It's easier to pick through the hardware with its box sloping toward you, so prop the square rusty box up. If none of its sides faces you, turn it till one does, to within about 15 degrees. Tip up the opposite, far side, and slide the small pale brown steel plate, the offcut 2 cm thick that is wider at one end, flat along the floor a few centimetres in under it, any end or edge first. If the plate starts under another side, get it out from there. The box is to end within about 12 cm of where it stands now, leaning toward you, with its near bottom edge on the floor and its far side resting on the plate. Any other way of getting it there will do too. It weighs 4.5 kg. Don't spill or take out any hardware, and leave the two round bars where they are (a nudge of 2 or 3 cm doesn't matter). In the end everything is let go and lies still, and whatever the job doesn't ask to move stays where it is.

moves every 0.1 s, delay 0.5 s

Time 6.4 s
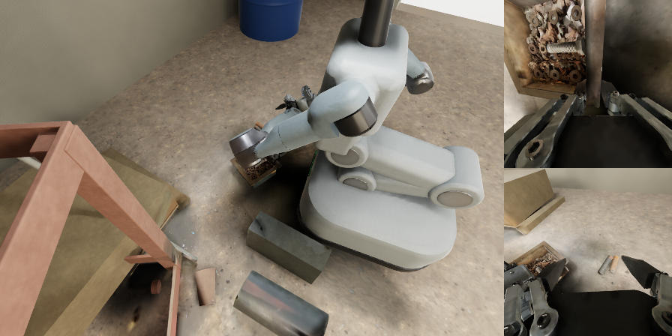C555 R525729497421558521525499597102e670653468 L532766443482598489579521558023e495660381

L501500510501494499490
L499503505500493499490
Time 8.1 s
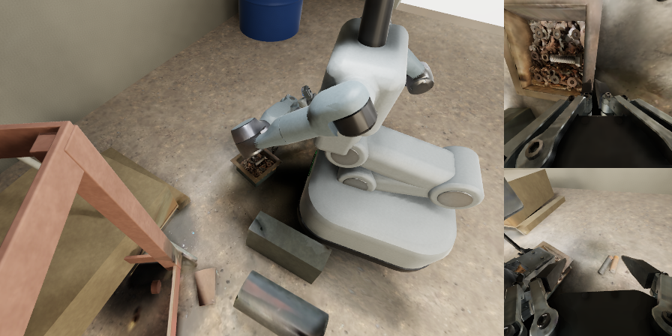C555 R525729497421558521525499597102e670653468 L531762456485598490567518572027e496658390

L500526489
L500522493
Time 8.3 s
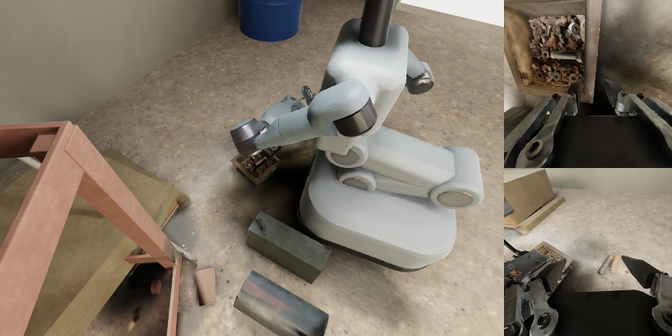C555 R525729497421558521525499597102e670653468 L532761454485598489569519570041e496658390

L502517492
L503510495499500499460
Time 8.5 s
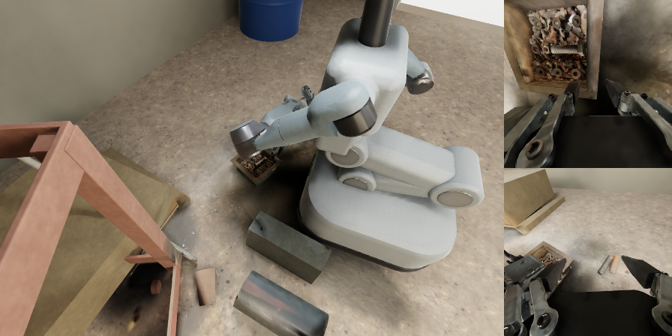C555 R525729497421558521525499597102e670653468 L534764450485598488572519567045e495658389

L504507494499500499460
L507506496500500498465
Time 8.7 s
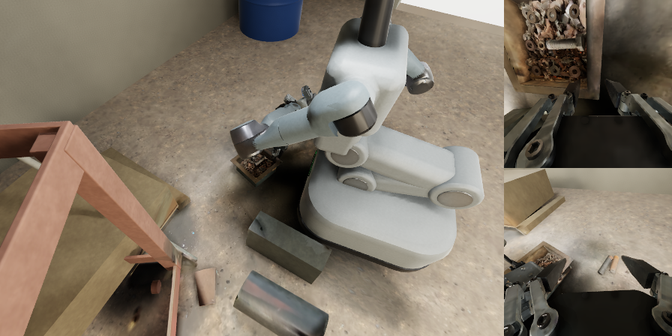C555 R525729497421558521525499597102e670653468 L534767449484598488572519566045e495658389

L500500500500500500477
L500500500500500500477
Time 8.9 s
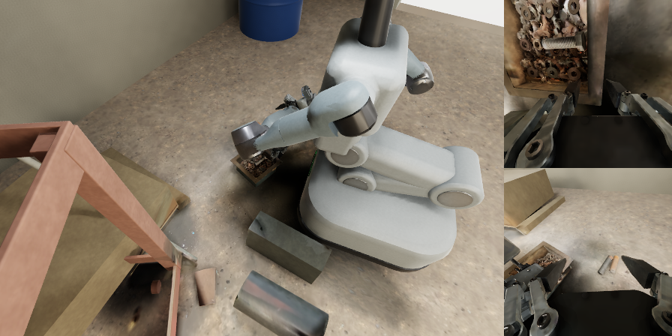C555 R525729497421558521525499597102e670653468 L533770448484598488572520567045e496659389

L500501499500500500477
hold
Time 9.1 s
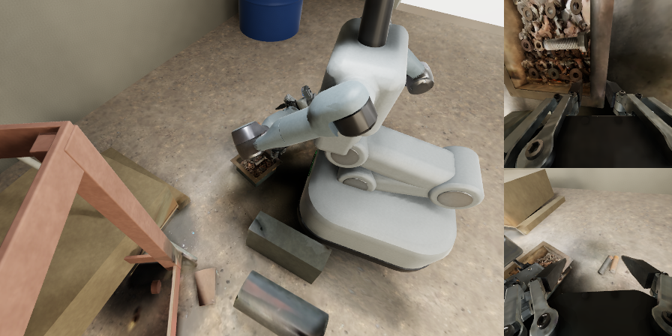C555 R525729497421558521525499597102e670653468 L533769449484598488572520566024e497659389

L500500499
L500500498
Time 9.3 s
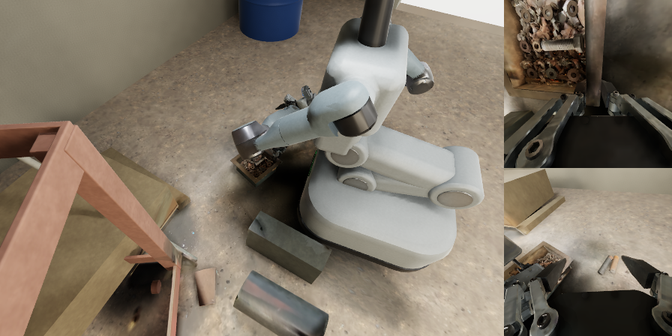C555 R525729497421558521525499597102e670653468 L533769449484598488572520566024e497659389

L499498498
L498496497
L498494497
L498494497
L498496499499499500490
L499497502499498500490
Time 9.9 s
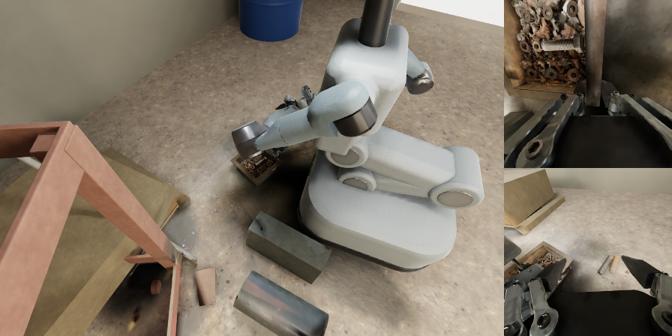C555 R525729497421558521525499597102e670653468 L533769449484598489572520566024e496659389

L499497507500496500490
L498497511500494500490
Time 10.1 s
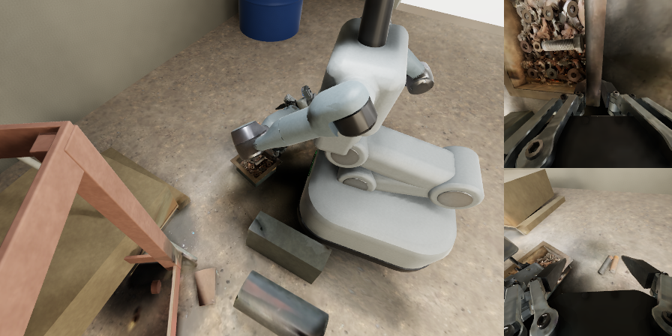C555 R525729497421558521525499597102e670653468 L533769449484598489572519566024e496658388

L498497513501493500490
L498498513501494500490
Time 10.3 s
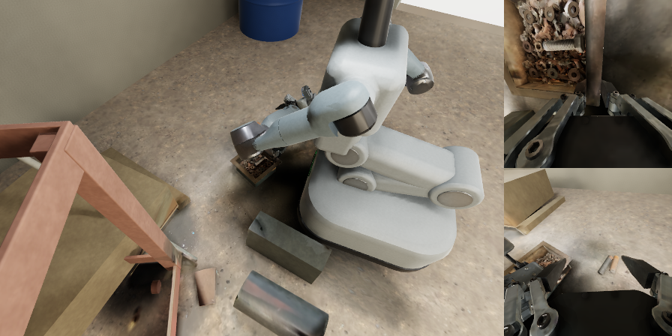C555 R525729497421558521525499597102e670653468 L533768448484598489572519566024e496658388

L499498512500494500490
L498497513500494500490
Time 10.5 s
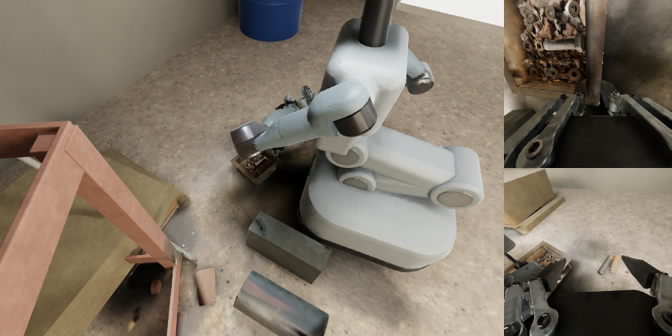C555 R525729497421558521525499597102e670653468 L533768449485598488571520567024e496658388

L498497513501494499490
L498497513501494499490
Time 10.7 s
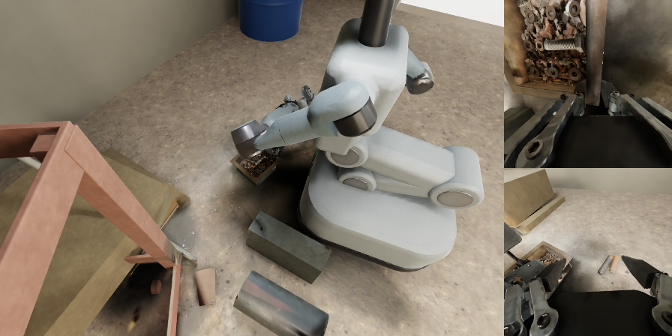C555 R525729497421558521525499597102e670653468 L532767451485598487568519571024e496658389

L499498512501495500490e501497510
L499498510501496500490e500496510
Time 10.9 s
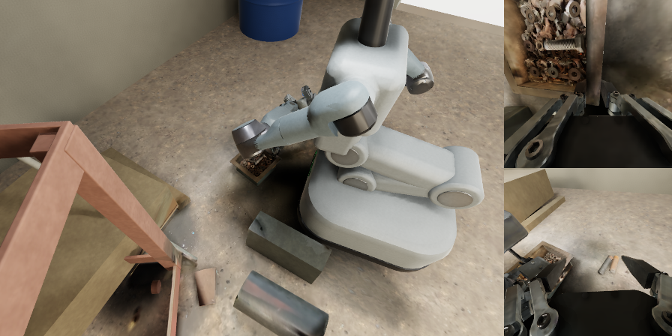C555 R525729497421558521525499597102e670653468 L532767454486598487564519574024e497659391

L500499507500498500523
L500500504500499500523
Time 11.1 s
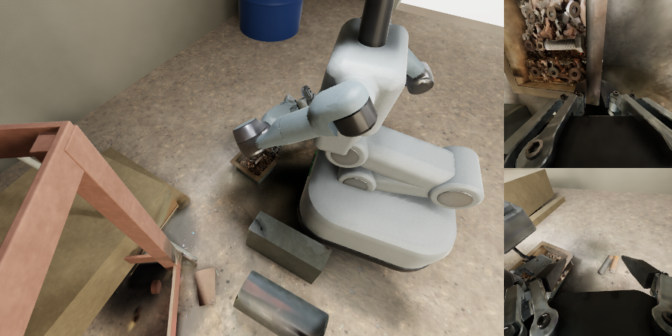C555 R525729497421558521525499597102e670653468 L532767455487598486562519576024e498659392

L499501501500500500519
L499504496500500500506
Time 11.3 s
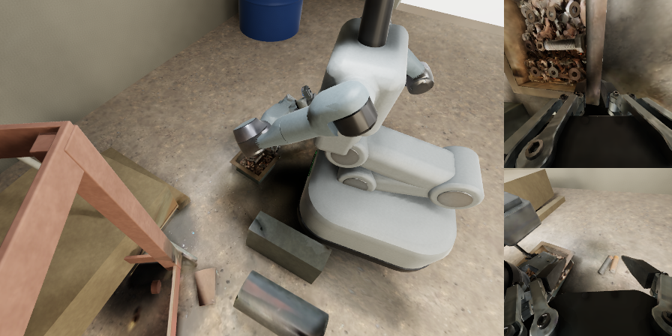C555 R525729497421558521525499597102e670653468 L531766457487598486559518579024e498659393

L501504497
L502503497
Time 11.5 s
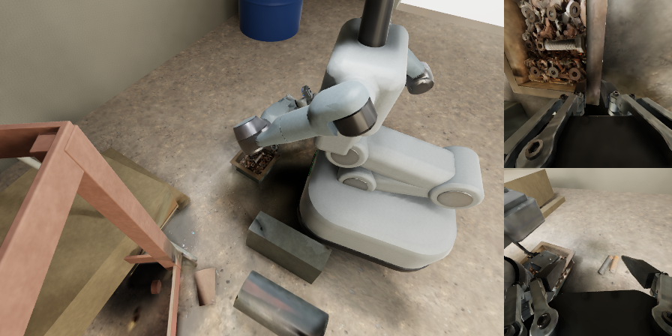C555 R525729497421558521525499597102e670653468 L531766459488598487557518580025e498658395

L502503497
L502504497
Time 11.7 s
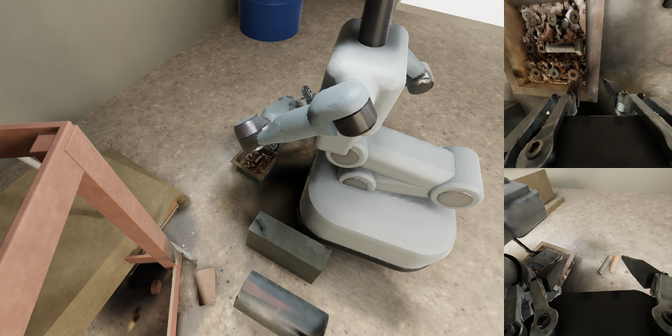C555 R525729497422558521525499597102e670653468 L531765461487598487557518580044e498658395

L502503497
L502502497
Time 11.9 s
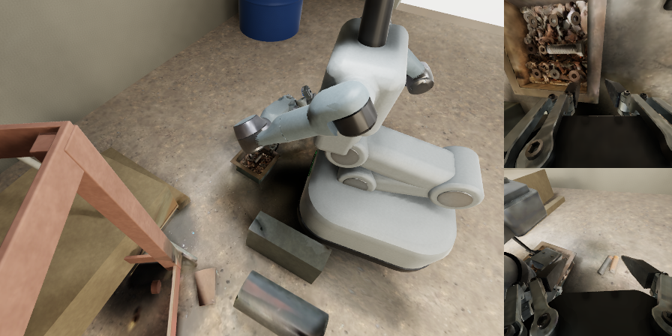C555 R525729497422558521525499597102e670653468 L531765461487598487557518580045e498658395

L501501498
hold
hold
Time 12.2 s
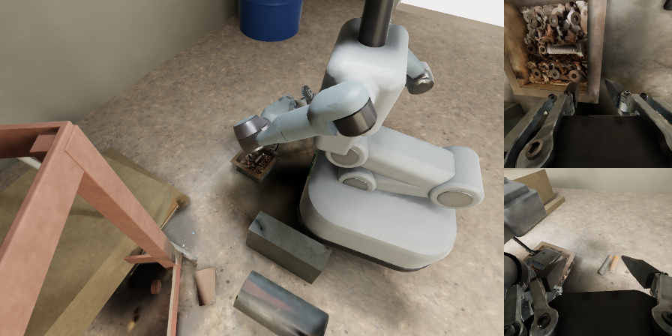C555 R525729497421558521525499597102e670653468 L531765461487598488557518580045e498658395

hold
hold
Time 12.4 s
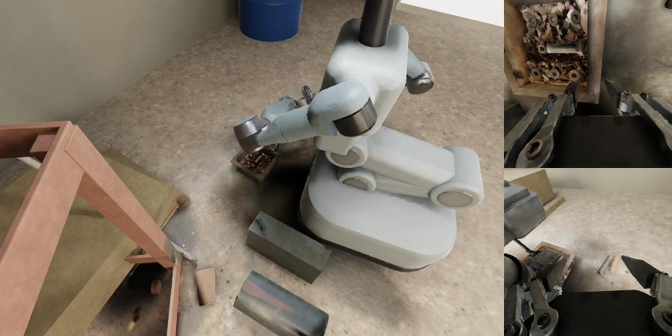C555 R525729497421558521525499597102e670653468 L531766460487598487557518580045e498658395

L499490498
L498479496
L484467484
L474461472501500499500
Re501498510 L465469460501489498540
Re501498511 L464478458502480497540e475474447
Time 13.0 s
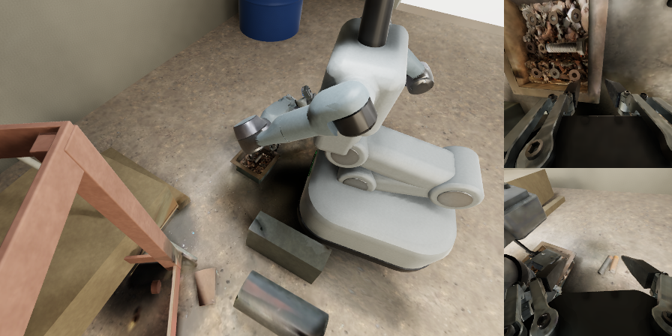C555 R525729497421558521525499597102e670653468 L531765459488598487557518580045e497658394

L461489454501476497540e482475443
L458493455502475498527
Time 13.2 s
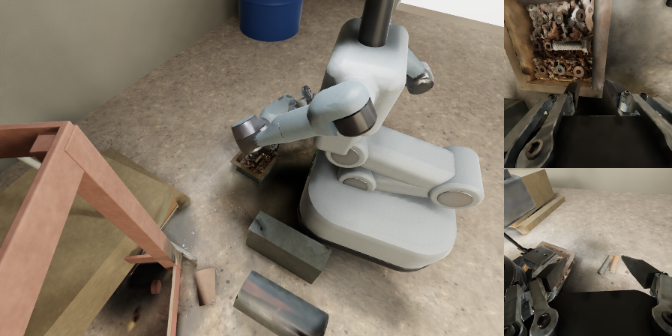C555 R525729497421558521525499597102e670653468 L530759456488598487557518580045e494655390

L459498454502474497515
L459500455502474497506
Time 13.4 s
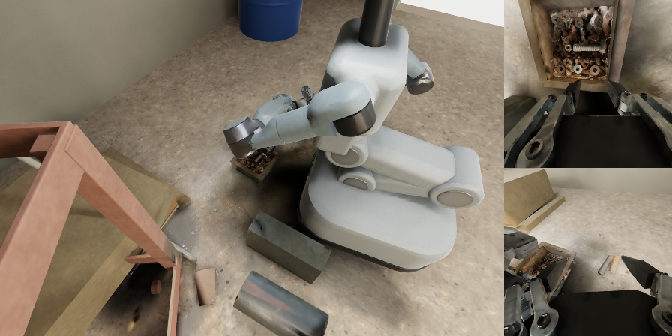C555 R525729497422558521525499597102e670653469 L524754450490599486554517582050e490652383

R498502491498498494460 L459503455503474498500
R496505482496495487460 L459505454503474498500
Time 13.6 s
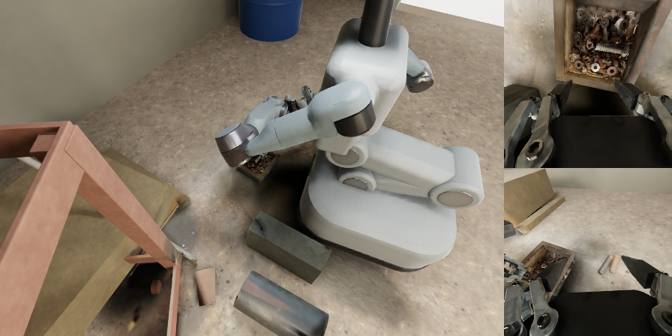C555 R526729496422558521525499597102e670652470 L517751441495599486541515590080e485647371

R490502473496494486460 L460505452503474498500
R487502467496494487474 L460505451503474499500e528500448
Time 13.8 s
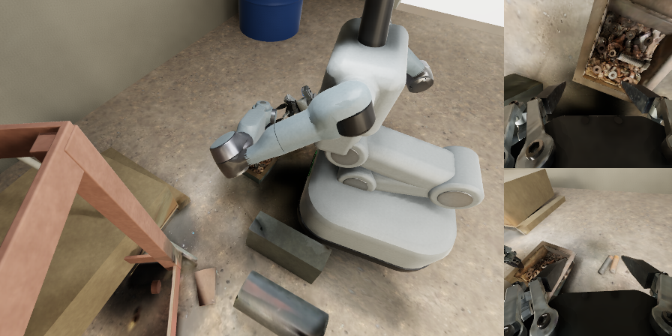C555 R525729496421558521525499597102e670652471 L506750429501599486519513597100e484643356

R486503463496495487486e464520571 L464505447503474499500e533503450
R487504464497496486494e439510625 L469505446503474498500
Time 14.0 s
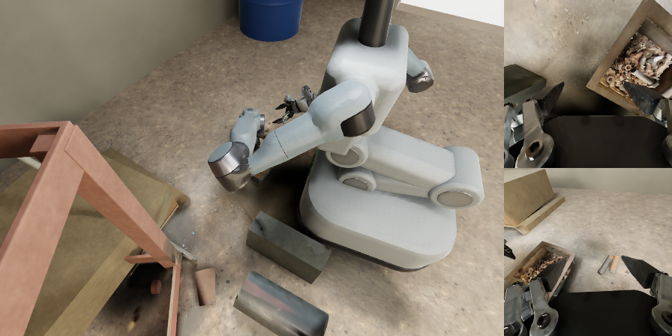C555 R526731495424562519524499597092e669654472 L498751420506599489501511599100e486640343

R490508463501493483500e409506632 L470503444503474499500
R493511460501493480500e394510597 L471502443503474500500e533494462
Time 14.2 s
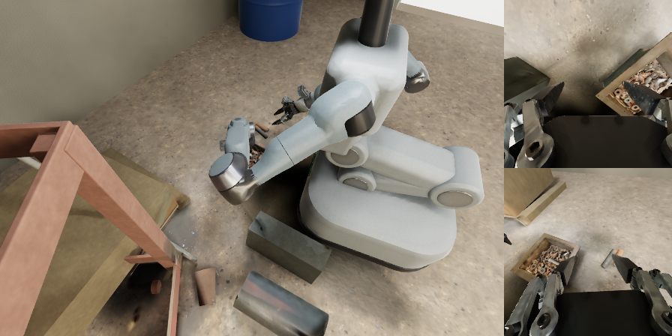C555 R525732492429569516521499598066e667656473 L492752413509599492488509599100e488639335

R494513463503494479500e391516560 L476501440503474500500e537495463
R491513466504495480500e397520527 L481501440504473500500
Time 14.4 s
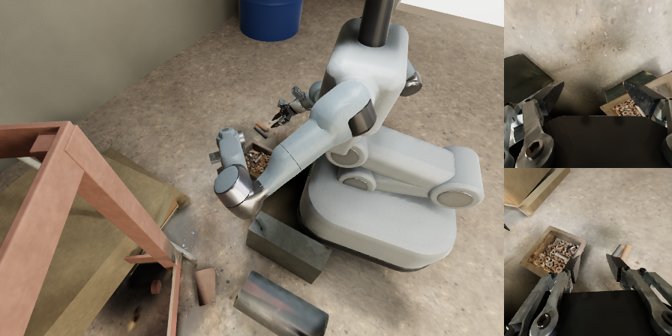C555 R523733485436576511518501598050e661661479 L484753403511599496469507595100e494638325

R486510467503499482500e412526494 L483500437502474501500
R485510469503503483500 L487500437501474500500
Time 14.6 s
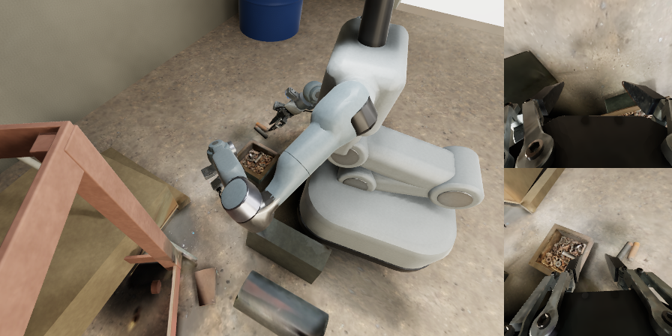C555 R520734478442581507517503598046e650663499 L478753392513599501452505588100e500636316

R486512469503508483500 L489501437500473500500
R485513473504510482500e356446519 L487502434499473500500
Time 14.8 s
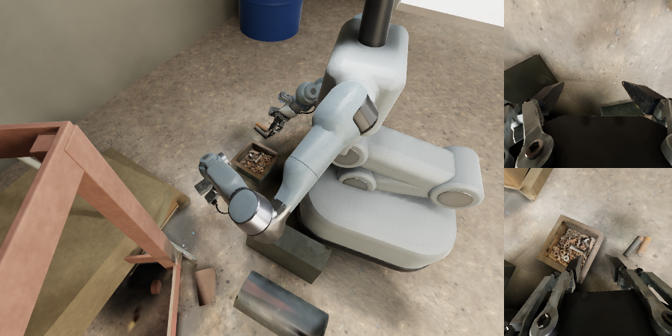C555 R520738468458591505514501599046e626667516 L471754378512599507433503574100e508634306

R482514482507510487500e388455496 L488504436500474500500
R476514484507511495500 L487505436500473500500e532520499
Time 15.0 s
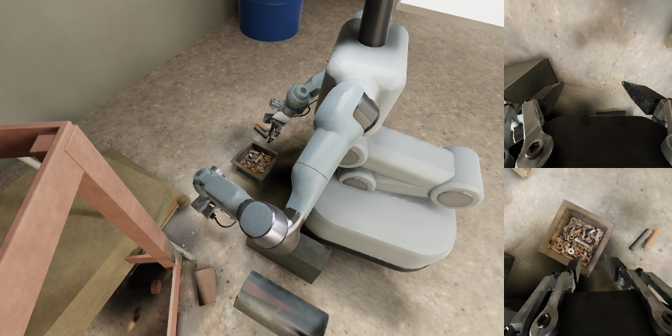C555 R518739462468595506513498599046e612670519 L468753369510599510423501564100e514634301

R488518475504512496500 L488509435499473500500
R489518473503513497500e466499466 L488511436499473500500
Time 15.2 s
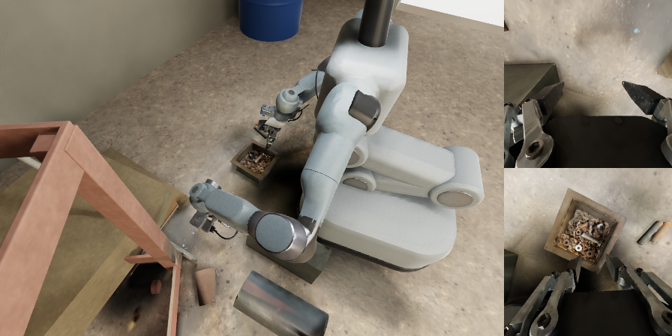C555 R517742453481598505516498599046e591671517 L465753357508599513413501549100e524636297

R487519475503513498500e471500465 L488517437500477500500e509524512
R485521476504512498500 L489523439500481500500e501529518
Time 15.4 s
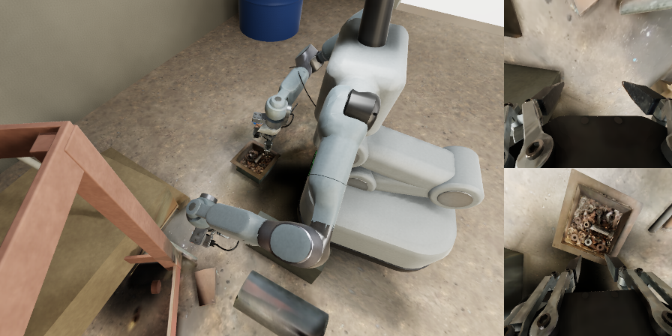C555 R515744446494600508524494597046e566663519 L462754344506599514405501533100e531639295

R487521479503512498500 L491529450500489500500
R490521482502512498500 L491531460500495500500
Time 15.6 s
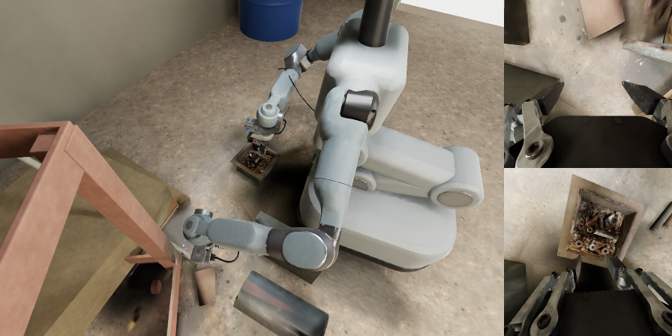C555 R510748440499599512534489594046e552660512 L458755328502599515400501510100e538643295

R493517490502511498500e484494480 L495528475e482522524
R495513492501511499500e482489486 L499523485e486522524
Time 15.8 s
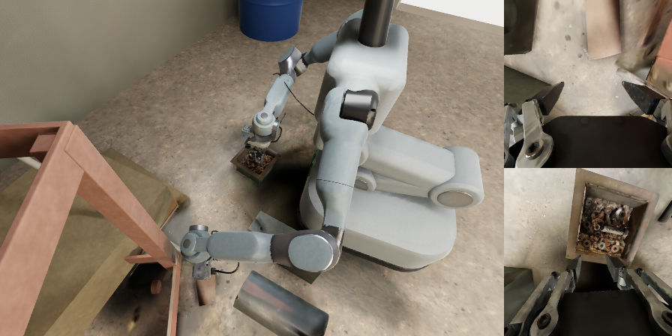C555 R509750435501599513540488591046e547661506 L455757318500599514400500497100e539646296

R493506501502505500500 L498512497
R498503503 L498502498
